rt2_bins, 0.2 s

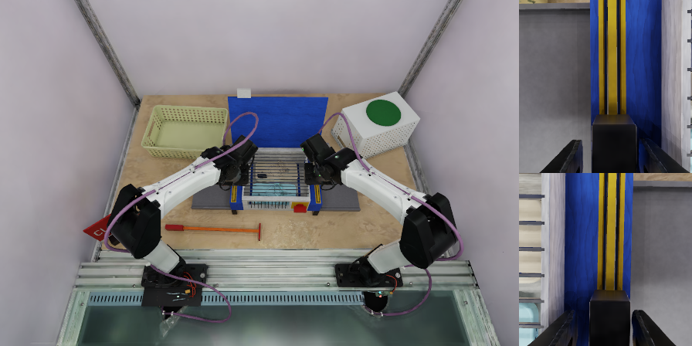R 295 -153 122, 41 0 -91, 0 -100 0, 31. L 296 120 116, 39 1 -92, -1 -100 -1, 32. Camera -166 25 949, 50 1 -87, 0 -100 -1

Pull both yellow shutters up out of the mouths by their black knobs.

0 128 128 127 128 129 128 212 128 127 127 128 127 128 212
